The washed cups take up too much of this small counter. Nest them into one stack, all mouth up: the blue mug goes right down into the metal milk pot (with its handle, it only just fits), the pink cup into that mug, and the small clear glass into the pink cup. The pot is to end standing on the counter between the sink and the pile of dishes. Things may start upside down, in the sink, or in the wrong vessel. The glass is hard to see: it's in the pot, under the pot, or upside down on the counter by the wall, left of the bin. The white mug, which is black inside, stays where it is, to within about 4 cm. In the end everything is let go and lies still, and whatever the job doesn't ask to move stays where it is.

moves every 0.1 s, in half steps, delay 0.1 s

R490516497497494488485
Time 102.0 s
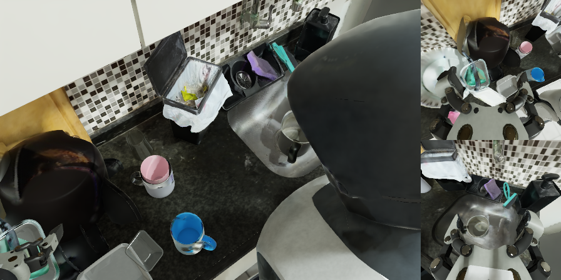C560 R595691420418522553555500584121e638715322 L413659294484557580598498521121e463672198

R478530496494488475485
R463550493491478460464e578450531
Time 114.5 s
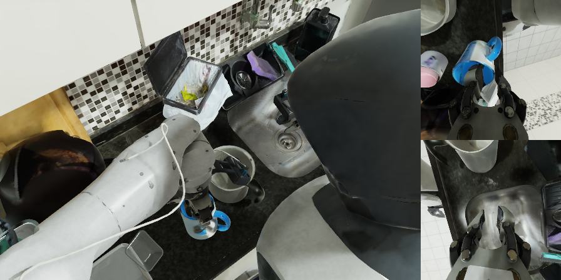C560 R550709380443579476459499591027e656650369 L496695316517596477546472416021e451606265

L543430594496472503490
L549454604505466512490
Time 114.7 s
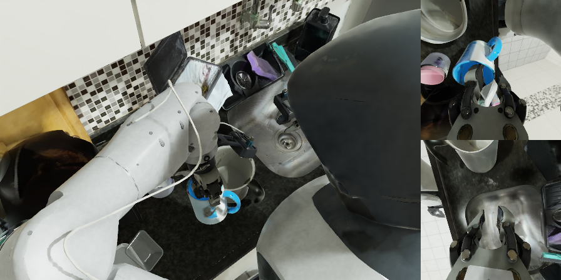C560 R550709380443579476459499591027e656650369 L500687325519595476555469422021e458600273

L556490600517466519490
L551518596527466527490e586462548
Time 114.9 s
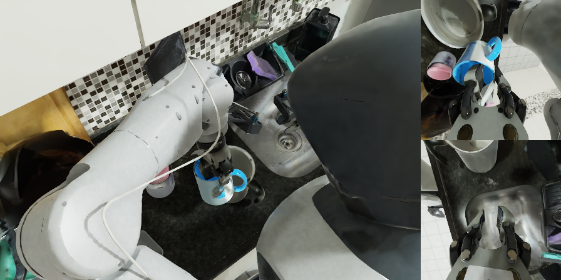C560 R550709380443579476459499591027e656650369 L505685336516597484567477429021e466597279

L537524569523476522490e574468536
L523518549516482517490
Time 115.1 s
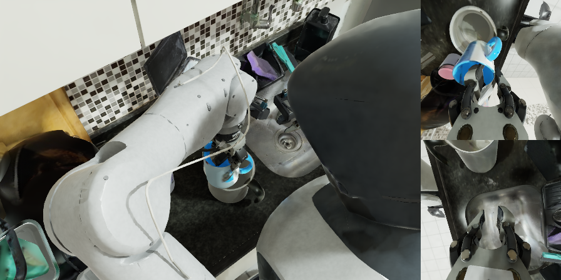C560 R550709380443579476459499591027e656650369 L510688343509599494575489435021e473594283

L510508525507490508490
L503498508
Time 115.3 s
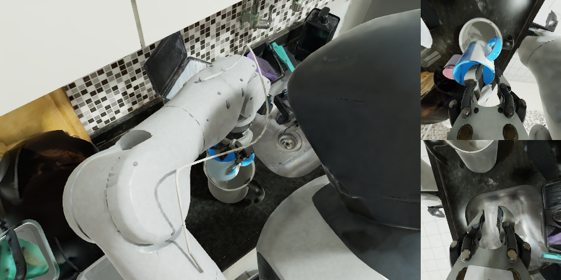C560 R550709380443579476459499591027e656650369 L511690346506600497578493438021e476593285

L498496504
hold
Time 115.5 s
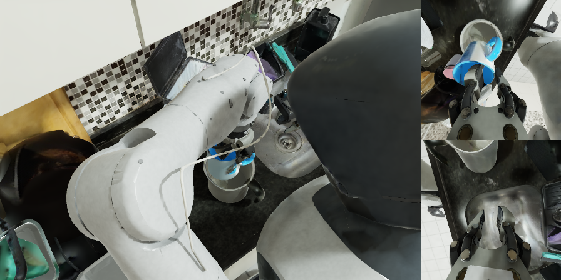C560 R550709380443579476459499591027e656650369 L511689346506600497578493438021e476593285

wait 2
L501514503
L501532503499498502490
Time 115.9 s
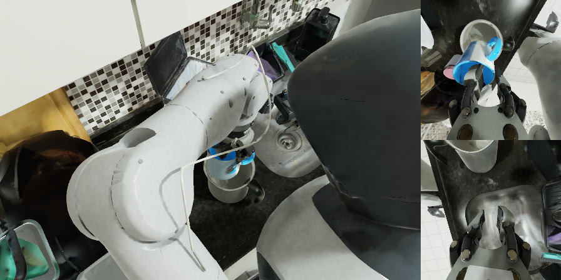C560 R550709380443579476459499591027e656650369 L511691347506600497578494438021e477593286

L500554500
L501564498
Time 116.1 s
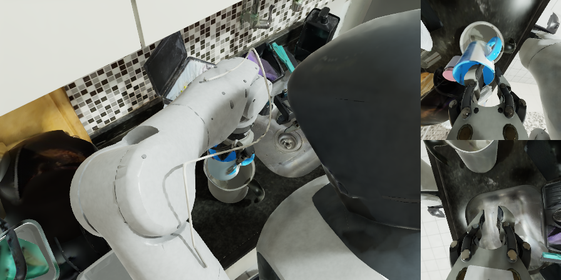C560 R550709380443579476459499591027e656650369 L511696347505600497578494438021e477595288

L500566496
L500566496
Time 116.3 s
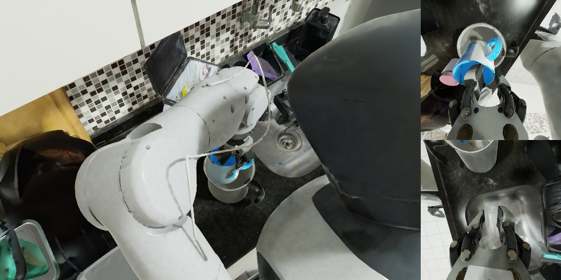C560 R550709380443579476459499591027e656650369 L511703347505600497579494438021e477597291

L498566495
L498566495
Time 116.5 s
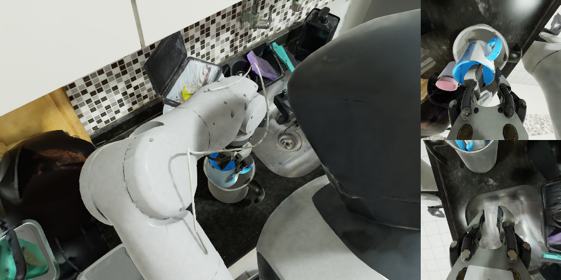C560 R550709380443579476459499591027e656650369 L511708347505600497578494438021e477599293

L499560497
L499556497e490532524
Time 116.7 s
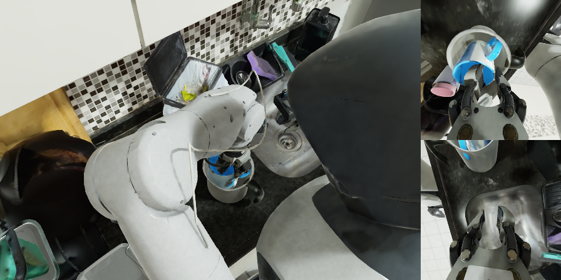C560 R550709380443579476459499591027e656650369 L511714347505600497578494438021e477602296

L499538497e490524515
L501522498
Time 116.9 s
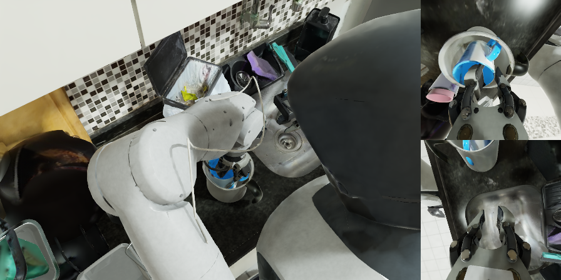C560 R550709380443579476459499591027e656650369 L511718347505600497579494438021e476605298

L501510498500500500514
L499506497500498500512
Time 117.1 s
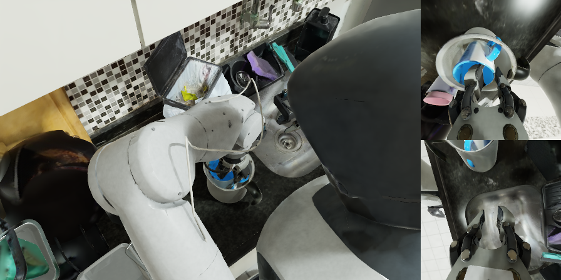C560 R550709380443579476459499591027e656650369 L511719347505600497579494438022e476605298

L499502497500500500510
hold
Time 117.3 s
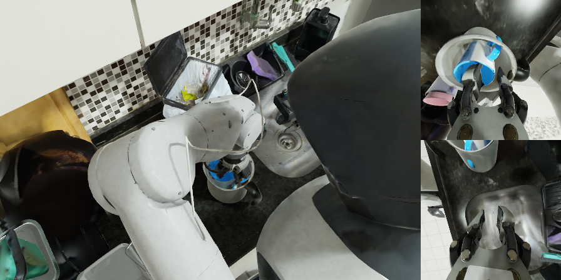C560 R550709380443579476459499591027e656650369 L511719347505600497579494439030e476605298

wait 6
L500478500
L500454500
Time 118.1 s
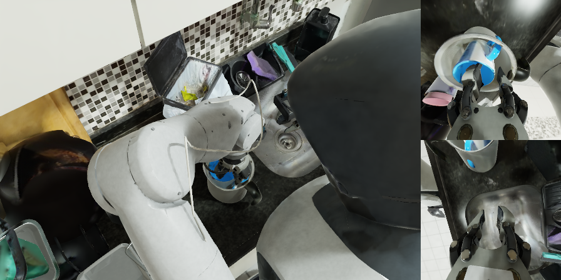C560 R550709380443579476459499591027e656650369 L511718346505600496579493438030e476604297

L491414505502496501506
L482390505502492501506
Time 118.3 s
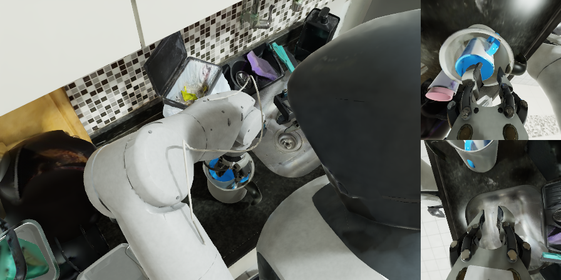C560 R550709380443579476459499591027e656650369 L510711346505600496579493439032e475601294

L435414515503478499508
L391448518503464499506
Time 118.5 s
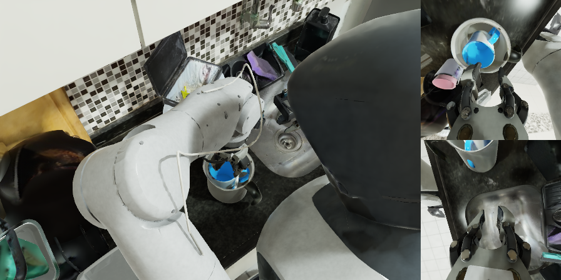C560 R550709380443579476459499591027e656650369 L506701347506600497582493444036e473598289

L364480514503456499500
L364492514503456499500e441520460
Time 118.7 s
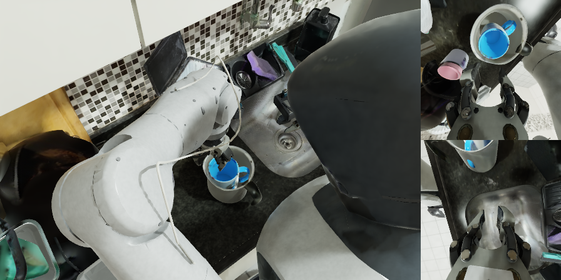C560 R550709380443579476459499591027e656650369 L492699348507600498590493457039e468598284

L370510512500456500500e446530474
L378524512501458498500
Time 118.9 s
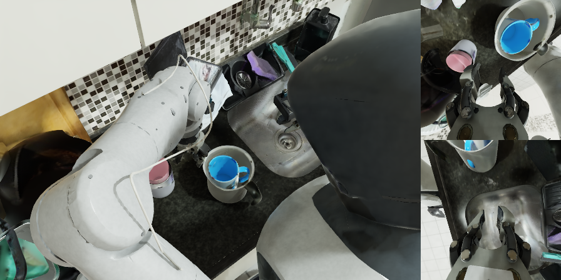C560 R550709380443579476459499591027e656650369 L478699349507600500596493472039e462601281

L419538507500474500500
L454546504500484500500
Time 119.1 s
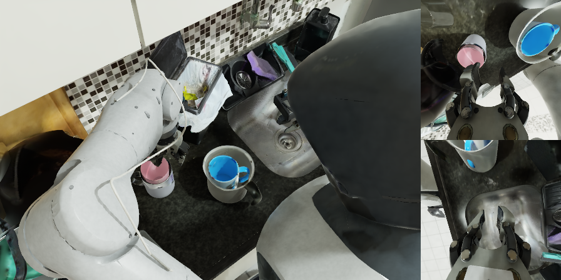C560 R550709380443579476459499591027e656650369 L469703349507600501598493482039e459604280

L484530501500494500500
L494510499
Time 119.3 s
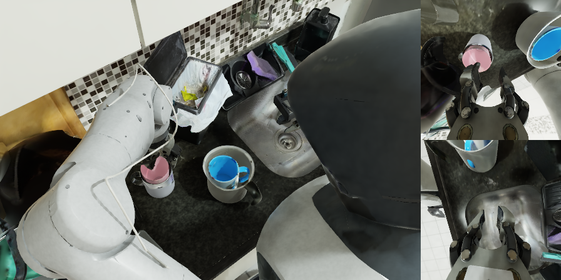C560 R550709380443579476459499591027e656650369 L467707349507600501599493484039e458606281

hold
hold
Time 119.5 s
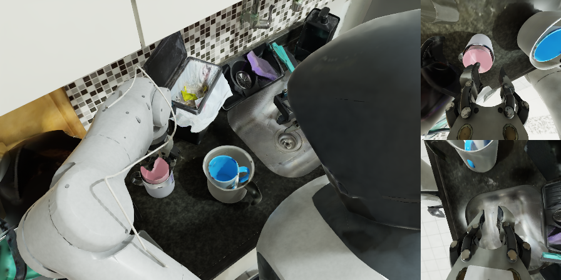C560 R550709380443579476459499591027e656650369 L467707350507600501599493484039e458606281

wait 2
L498518504
L496538503
L499552497
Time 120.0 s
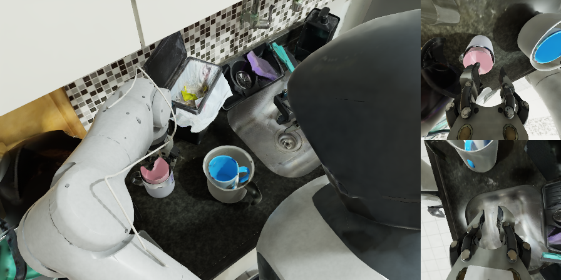C560 R550709380443579476459499591027e656650369 L466710350507600502599493484039e458607282

L499552497
L502532496498500499461
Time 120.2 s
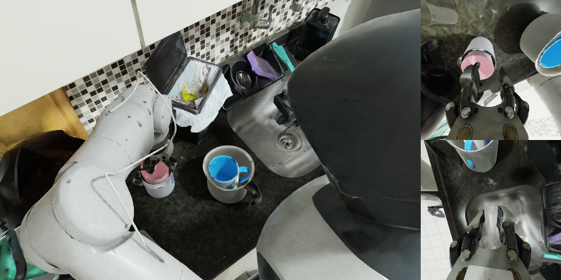C560 R550709380443579476459499591027e656650369 L467715350507600502599493484039e457609283

L499512497498500499461
L498500499500500500474
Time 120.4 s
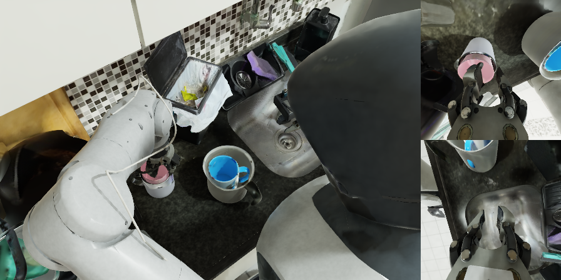C560 R550709380443579476459499591027e656650369 L467716350507600501599493485016e457610284

L500500500500500500485
L500502500500500500485
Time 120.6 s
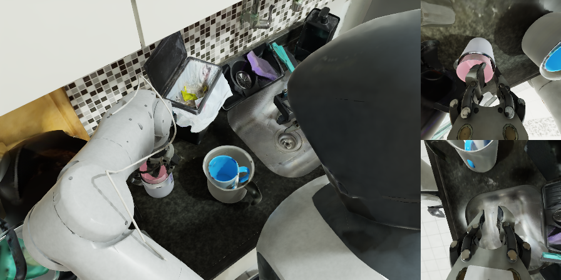C560 R550709380443579476459499591027e656650369 L466716349507600501599493485016e457610284

L500500500500500500485
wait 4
L500478500
L500456500
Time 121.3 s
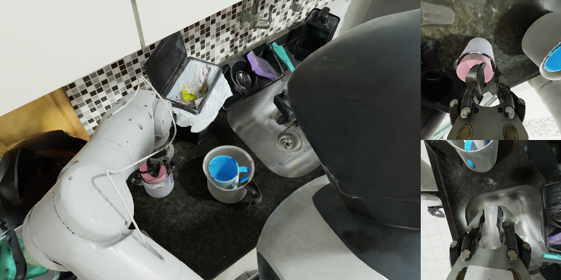C560 R550709380443579476459499591027e656650369 L466715349507600500599493485016e457609283

L500428504
L502412505
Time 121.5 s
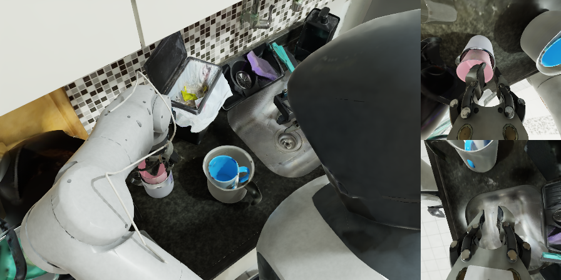C560 R550709380443579476459499591027e656650369 L466709349507600500599493485016e458607282

L501402507
L499402506
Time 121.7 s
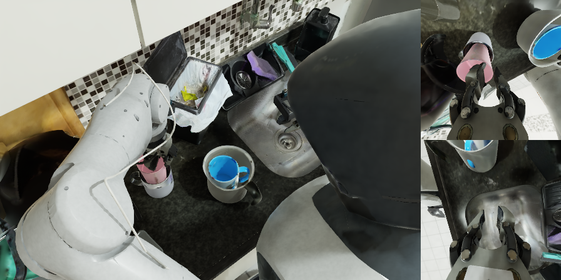C560 R550709380443579476459499591027e656650369 L466699349507600500599493485016e459603279

L518408504496494505490
L538412503488490510490
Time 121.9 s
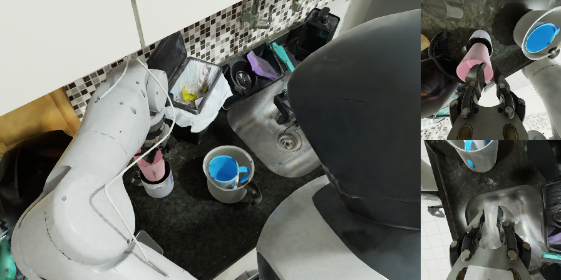C560 R550709380443579476459499591027e656650369 L467690348506600498599494488016e461600278

L580430505483488512490
L606448505480486515490
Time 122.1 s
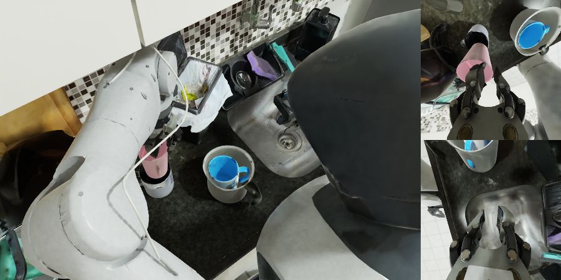C560 R550709380443579476459499591027e656650369 L474682348502600492600497493016e468597281

L625480503493498505490
L629502505509508495490e554472508
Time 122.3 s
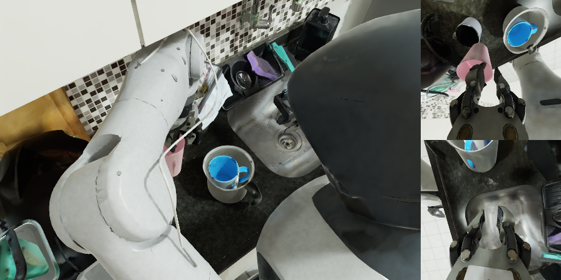C560 R550709380443579476459499591027e656650369 L487680349500599488600500496016e474594284

L621516499516514490490e534476494
L609522500519516489490
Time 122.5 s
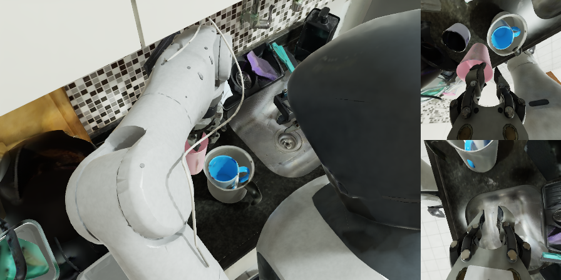C560 R550709380443579476459499591027e656650369 L499681349503600494600497491016e477592285

L586520497514514489490
L564514496511510492490
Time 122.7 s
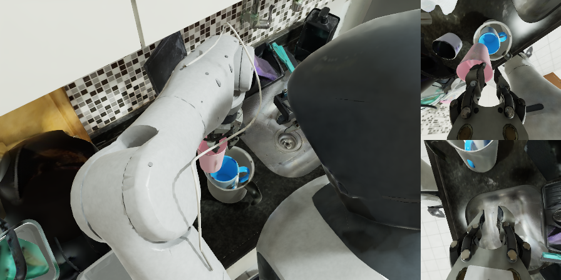C560 R550709380443579476459499591027e656650369 L509684349507600499599493486016e478591284

L532506498506504496490
L511500496
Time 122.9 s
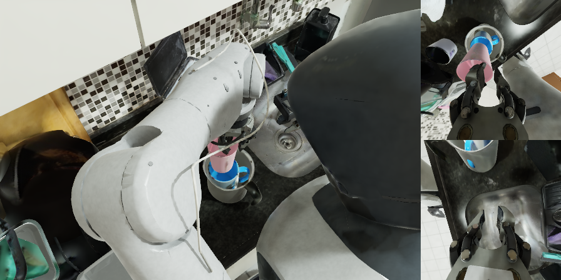C560 R550709380443579476459499591027e656650369 L512685349509600501598492484016e479591284

hold
hold
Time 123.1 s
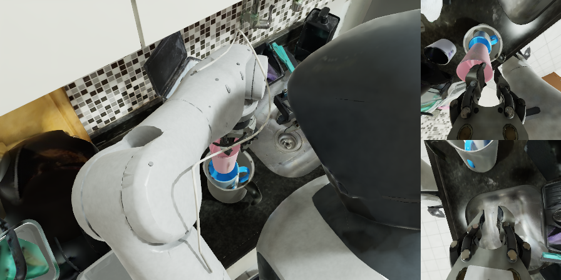C560 R550709380443579476459499591027e656650369 L512685349508600502598492484016e479591284

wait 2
L504520500501500503490
L507542499500500504490
L504566495
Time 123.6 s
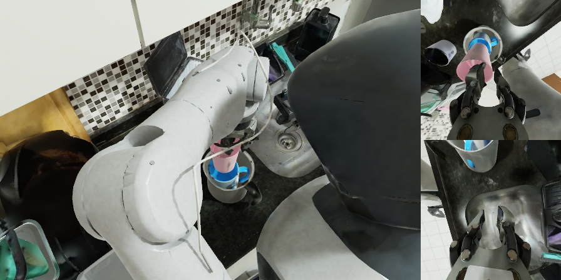C560 R550709380443579476459499591027e656650369 L513688350507600503598493484016e479592286

L499576497
L498580495
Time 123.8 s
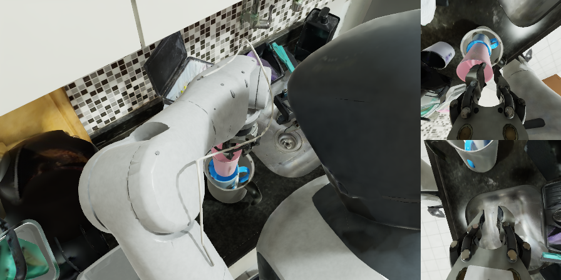C560 R550709380443579476459499591027e656650369 L513695350507600503599494484016e479594289

L498580495
L500572496
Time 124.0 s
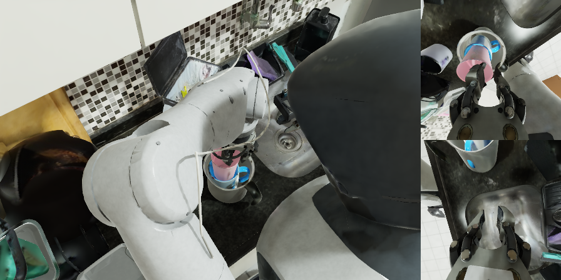C560 R550709380443579476459499591027e656650369 L513703350507600503599494484016e479597292

L500566496
L499544497
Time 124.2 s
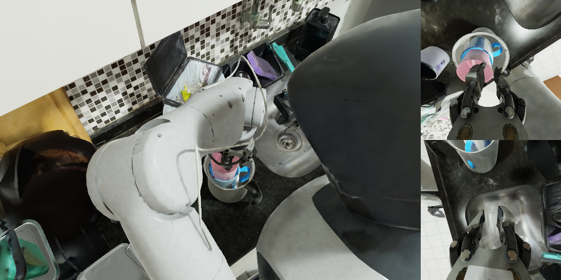C560 R550709380443579476459499591027e656650369 L513710350507600503599494484016e479599294

L498528495
L499512497499500502514
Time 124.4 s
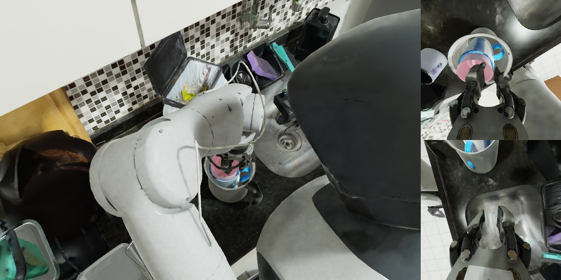C560 R550709380443579476459499591027e656650369 L513712349507600502599494484016e479601295

L499510497499500502512
L499508497499502502509e493510505
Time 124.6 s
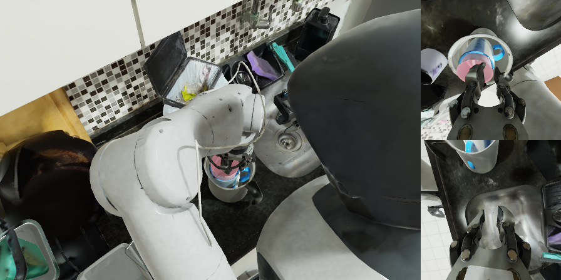C560 R550709380443579476459499591027e656650369 L513712349506600502599494484025e479601296

L499504497e492508503
hold
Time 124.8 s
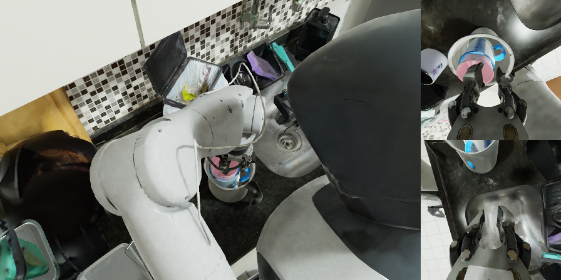C560 R550709380443579476459499591027e656650369 L513713349506600502599495484025e478602296

hold
hold
